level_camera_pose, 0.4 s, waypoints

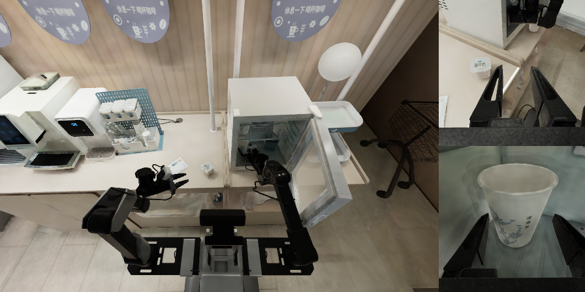R 148 870 702, -38 4 93, 93 -1 38, 74. L -173 730 409, 83 26 49, 51 -1 -86, 30. Camera 965, -1 77 64, 100 2 0
R537718426462504593593499538074 L457682352583526549551499414030

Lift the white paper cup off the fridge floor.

R535718429462502593593500538074
